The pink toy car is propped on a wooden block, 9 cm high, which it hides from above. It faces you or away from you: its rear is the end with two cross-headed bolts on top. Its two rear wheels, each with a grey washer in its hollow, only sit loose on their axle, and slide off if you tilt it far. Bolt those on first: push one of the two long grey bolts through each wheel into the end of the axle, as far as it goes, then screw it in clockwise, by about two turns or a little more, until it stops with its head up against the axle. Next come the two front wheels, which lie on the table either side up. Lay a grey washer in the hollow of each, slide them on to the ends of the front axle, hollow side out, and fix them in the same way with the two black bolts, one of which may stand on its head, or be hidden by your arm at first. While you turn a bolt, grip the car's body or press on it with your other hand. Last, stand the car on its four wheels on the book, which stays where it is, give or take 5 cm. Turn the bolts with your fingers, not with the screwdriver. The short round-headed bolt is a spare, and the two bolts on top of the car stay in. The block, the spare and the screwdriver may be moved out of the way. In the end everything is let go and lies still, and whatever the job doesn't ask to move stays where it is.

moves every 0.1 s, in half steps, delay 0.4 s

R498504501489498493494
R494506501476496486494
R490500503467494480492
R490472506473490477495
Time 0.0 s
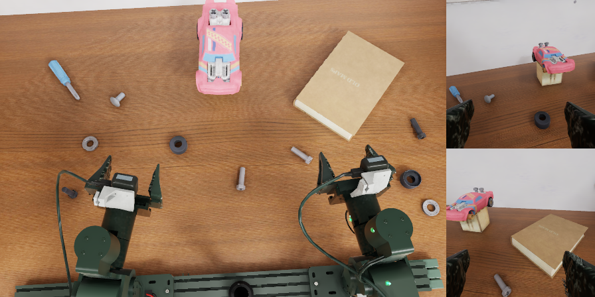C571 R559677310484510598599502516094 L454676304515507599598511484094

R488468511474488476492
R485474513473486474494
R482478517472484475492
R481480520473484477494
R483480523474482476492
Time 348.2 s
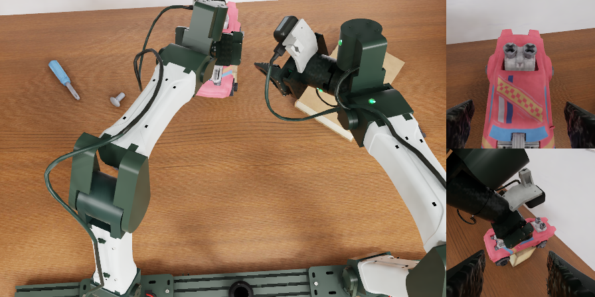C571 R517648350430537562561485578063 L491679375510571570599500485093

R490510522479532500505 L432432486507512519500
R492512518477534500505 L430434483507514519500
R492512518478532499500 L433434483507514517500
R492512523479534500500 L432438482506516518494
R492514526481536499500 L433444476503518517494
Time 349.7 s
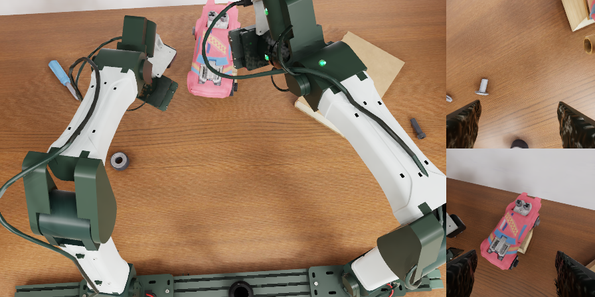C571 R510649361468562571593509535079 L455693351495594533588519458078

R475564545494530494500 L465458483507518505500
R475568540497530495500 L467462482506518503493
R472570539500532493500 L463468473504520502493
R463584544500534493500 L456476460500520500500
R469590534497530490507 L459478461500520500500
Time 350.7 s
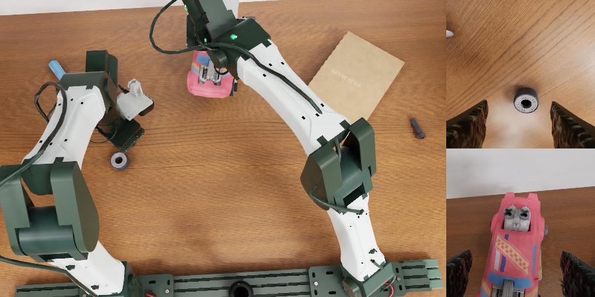C571 R496672380499569573600507495093 L438704324497600501576503436065

R490542506498504492500 L483462507516510500500
R491536505499502494500 L483462510516508500500
R491536505499502494500 L484462512516506500500
R492536502498502492500 L484464512517506502500
R492536502498502492500 L485464513517506502500
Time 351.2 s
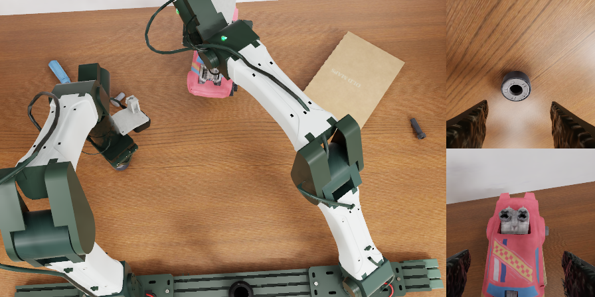C571 R496673382503567574599507489093 L436707318499600494572496430065

R492532502499500494500 L486464515517506502500
R497518502 L486462520520504502500
R501506502 L488460523522502501500
R503506498 L488458528522502501500
R502506499 L487458530523502503500
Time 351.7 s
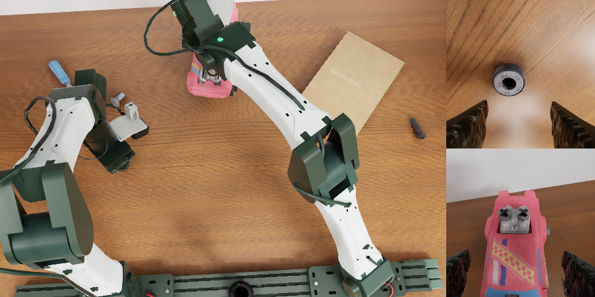C571 R495676382505568574599505488093 L435708314501600490570493428065

R502508499 L487460530523502503500
R501508497 L487460530523500503500
R501508497 L490464527518500503500
R501508497 L492476523513500502500
L495486519510500501500
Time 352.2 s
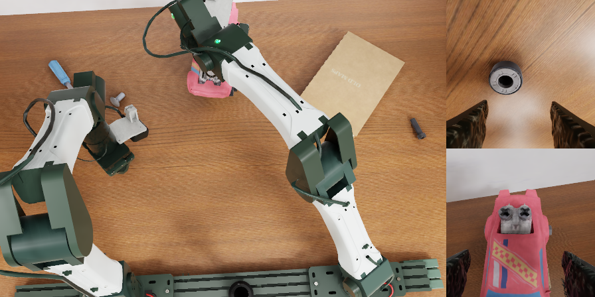C571 R495677382506567574599505488093 L435708313501599490569492428065

L495488519508500502500
L499490514
L499494510
L500498504
hold
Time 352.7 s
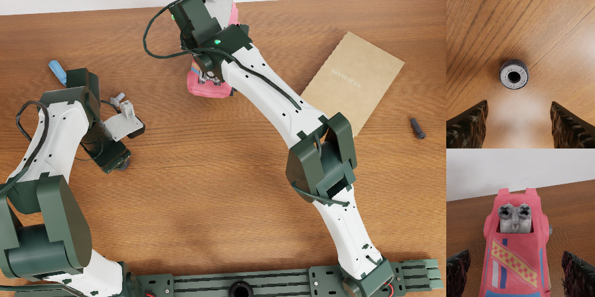C571 R495677382506567574599505488093 L434704315500600497569498427065

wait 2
L498518501
L498536501
L499558494
L503578477487500498500
L504580467482500497500
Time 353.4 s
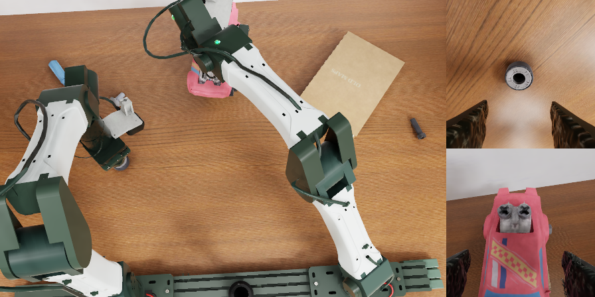C571 R495678382506567574599504488093 L433703317500600499569500427065

L507574464482500497500
L506564466485500497500
L506562466485500497500
L505554465483500498500
L505544465483500498500
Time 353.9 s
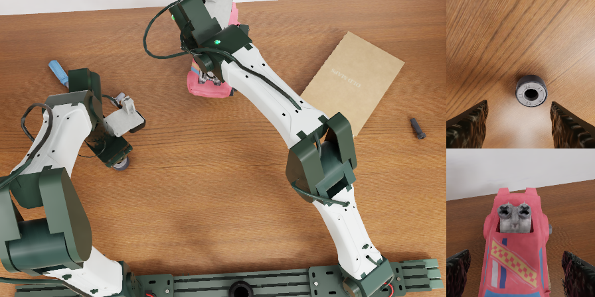C571 R495678382506567574599504488093 L433709321499600505569504427065

L504536467485500497500
L504534467485500497500
L504534467485500497500
L504534467485500497500
L503528473489500497500
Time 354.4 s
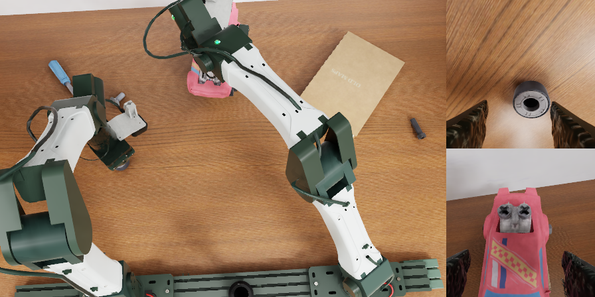C571 R495678382506567574599504488093 L433714321499600505569504427065

L503514485495500499500
L500506493
hold
L499502498500500500470
L500500500500500500470
L500500500500500500486
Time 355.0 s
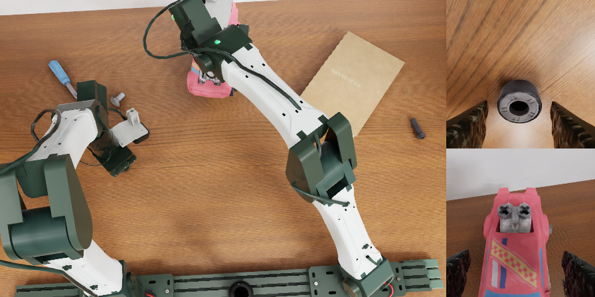C571 R495678382506567574599504488093 L434718317500600499569499427065

L500500500500500500492
L500500500500500500492
L500500500500500500492
L501480509507500500490
L498458517515500503490
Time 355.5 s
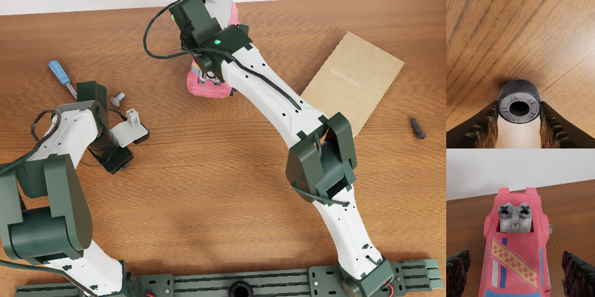C571 R495678382506567574599504488093 L433718317500600499569499427043

L515452542528500493490
L531448565538500482490
L550464575539502468490
L564478574535504461490
L552482551523502468490
L558488545519504466490
L565494553519504461490
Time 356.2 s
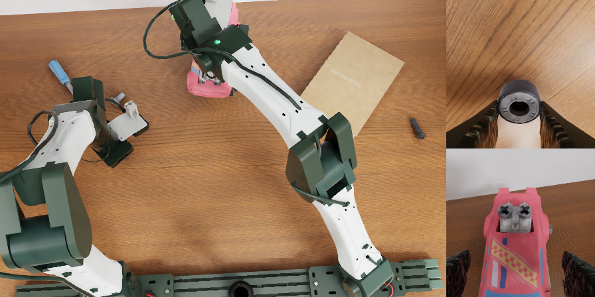C571 R495678382506567574599504488093 L435714323504599512569506427043

L573492559522508455490
L577490557522510450490
L580480555524512449490
L583474551523514448490
L583468544521518449490
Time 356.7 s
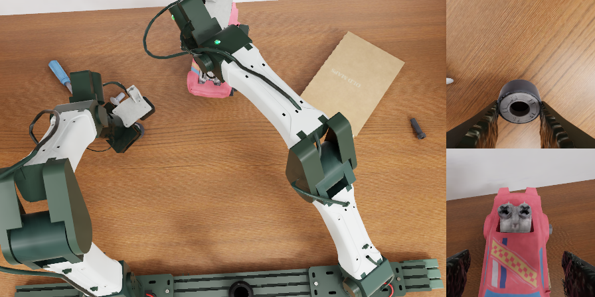C571 R495678382506567574599504488093 L443713335523593530568507427043

L585464539520520447490
L583458535521522449490
L581452532523524448490
L578450524521526449490
L573450515519528452490
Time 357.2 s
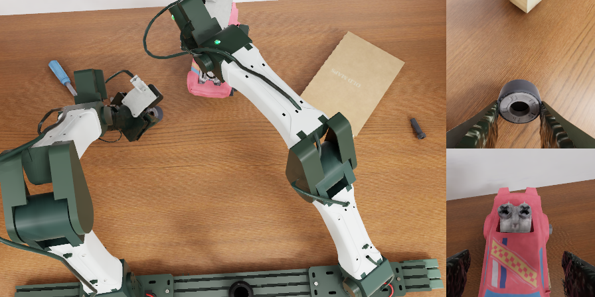C571 R495678382506567574599504488093 L454712346550576542563502422043

L557458506511522463490
L550458503511522466490
L545456506512522468490
L544460505513522470490
L538462506511518475490
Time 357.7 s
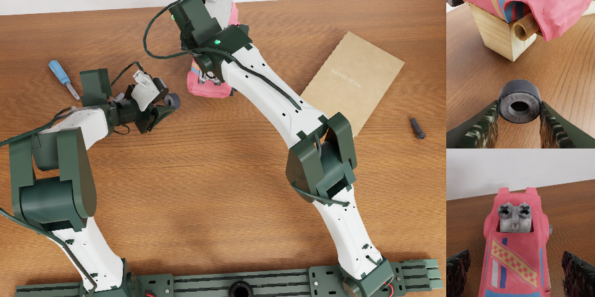C571 R495678382506567574599504488093 L465708352573553544552499415043

L534460503510518478490
L531464501509518479490
L531466501509518479490
L532464503511518480490
L528464505510516481490
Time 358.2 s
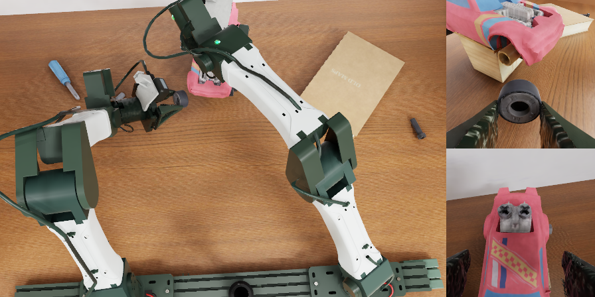C571 R495678382506567574599504488093 L471705352584538539543498410043

L523470503505512485490
L518476503501510490490
L516478504500508493490
L515478505501508495490
L516480507501506495490
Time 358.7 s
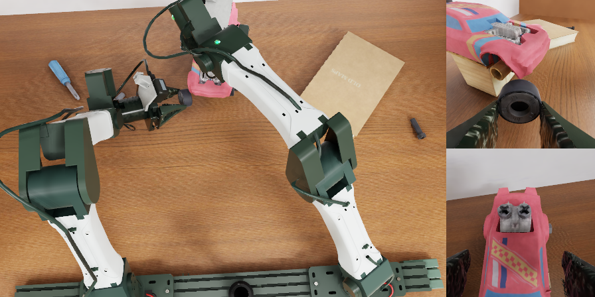C571 R495678382506567574599504488093 L473702351589528535536500407043

L513482506502504496490
L508490502
L504494502
L499496503
L499496503
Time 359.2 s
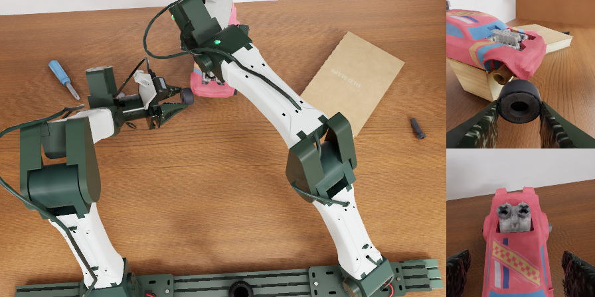C571 R495678382506567574599504488093 L475700351591525532534499406043

hold
hold
hold
R498512501498492497500
R494526501495484496500
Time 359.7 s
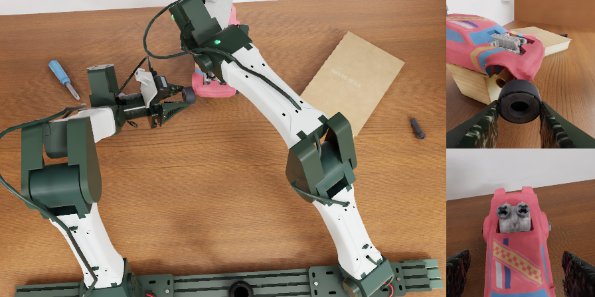C571 R495678382506567574599504488093 L476699351592524532533498406043

R494534501495484496500
R495530503495486496500
R498522504496492498500
R500520507498496497500
R501524506
R504528507
R506530506495500496500
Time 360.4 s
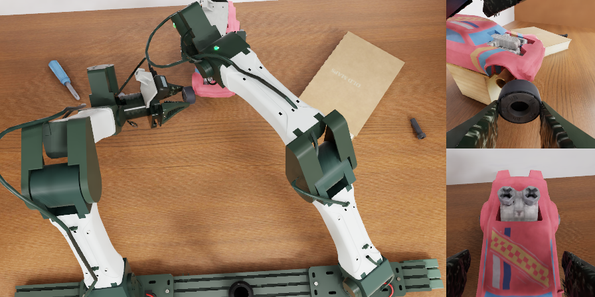C571 R494685381503570571600501495093 L476699351592524532533498406043

R505528504
R502526503496500498496
R502526503
R503526505
R502526503
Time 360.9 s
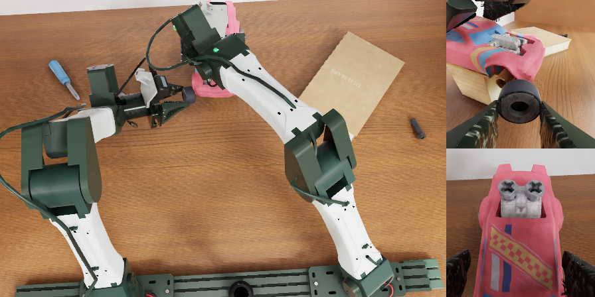C571 R494687381503571570600499496093 L476699351592524532533498406043

R501524502495500499494
R501524502495500499494
R499524503496498500493
R498524504496498500494
R499524503496498500492
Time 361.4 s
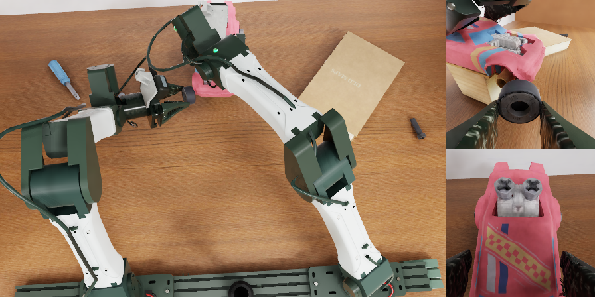C571 R494687381504571571600498496088 L476699351592524532533498406044

R499524503497500499492
R498524501497498499489
R498524501
R499516498
R500508496
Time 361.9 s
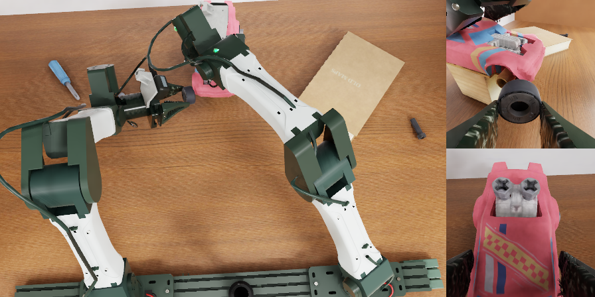C571 R494687381504571571600498496086 L476699351592524532533498406044

R501506497495496499490
R503506498496492500490
R503504498496488500490
R505504497495484499490
R509504495493484500490
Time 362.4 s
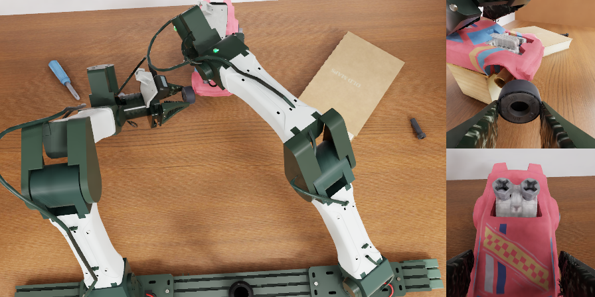C571 R494687382504570571600498496086 L475699352592524532533498406044

R513504495493484500490
R515502494493484500490
R516502495495484499490
R518502494495484499490
R520500495495484499490
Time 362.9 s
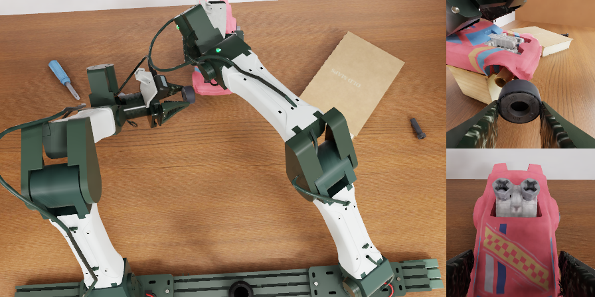C571 R493687383500570571600498502086 L475699352592524532533499406044

R520500495495484499490
R523500496495484499490
R522498494495490499490
R522500494495494499490
R520506495
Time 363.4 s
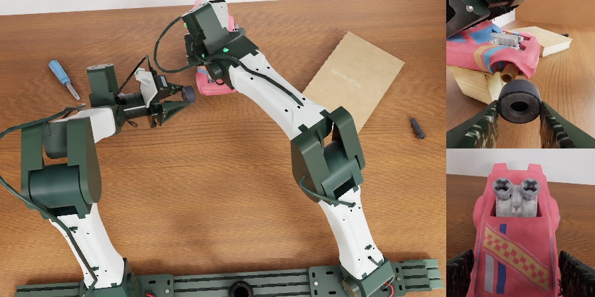C571 R493687383493570571599499511086 L475699352592524532533499406044

R520510495
R520516495
R519520493
R520518495
R519518493495502499490
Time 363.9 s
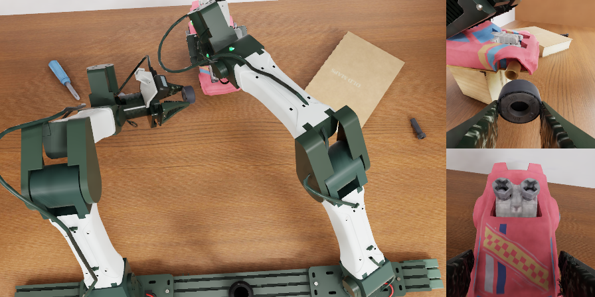C571 R494687383489571570598499517086 L475699352592524532533499406044

R519518493494502497490
R519518493494502497490
R520518495494502497490
R520518495494502497490
R519518493494502497490
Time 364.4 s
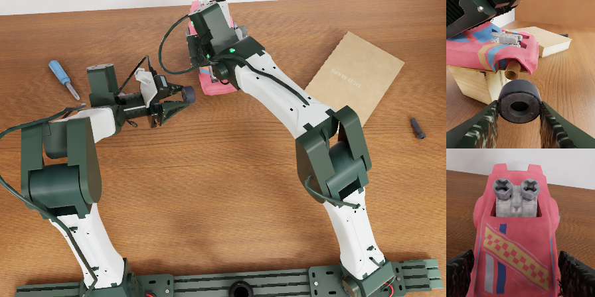C571 R494687383488570571598499518086 L475699352592524532533499406044

R519518493494502497490
R519518493494502497490
R519518493494502497490
R519518493494502497490
R519518493494502497490
R520518495494502497490
R515518494493500500490 L502494508499504503490
R512518493492498502490 L505488516499506503490
R508518493491496505490 L507474528506510506490
R505518493490496506490 L506470534511510507490
R505518493490496506490 L502484524513508506490
R505518493490498506490 L500498516512506505490
R505520493491498505490 L499510510506504503490
R504518491491500505490 L505512513
